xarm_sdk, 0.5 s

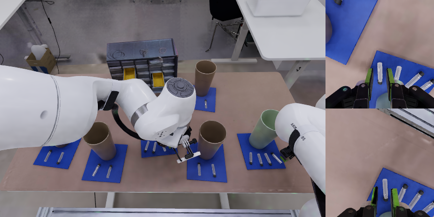R 271 -424 59, -3 -1 -100, -42 91 0, 23. L 339 -21 32, 6 3 -100, -44 90 1, 22. Camera -2 1 717, 60 2 -80, 0 -100 -2
right.set_servo_cartesian([271.1, -423.6, 59.2, 180.0, -1.9, -155.1])
right.set_gripper_position(234)
left.set_servo_cartesian([339.4, -20.9, 31.7, 179.7, 3.8, -154.1])
left.set_gripper_position(226)

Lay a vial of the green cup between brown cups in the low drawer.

right.set_servo_cartesian([271.3, -423.6, 59.5, 180.0, -1.9, -155.1])
right.set_gripper_position(237)
left.set_servo_cartesian([340.3, -21.0, 17.0, 179.7, 3.8, -154.1])
left.set_gripper_position(228)
